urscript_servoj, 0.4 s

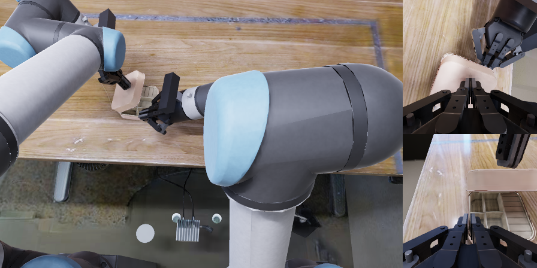R joints -172 -60 133 -179 -40 -68, 420 138 41, 7 78 -62, 100 -10 -1, 4. L joints -188 -76 113 -116 -121 70, 473 189 117, -24 -48 -84, -92 -16 35, 1. Camera 39 -10 889, 36 0 -93, 3 -100 1
servoj([-2.9946, -1.0490, 2.3149, -3.1291, -0.7012, -1.1892]) # right
rq_move(244) # right
servoj([-3.2874, -1.3193, 1.9643, -2.0251, -2.1059, 1.2255]) # left
rq_move(251) # left

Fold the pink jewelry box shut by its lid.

rq_move(255) # right
servoj([-3.3114, -1.3199, 1.9806, -2.0624, -2.1107, 1.1981]) # left
rq_move(254) # left
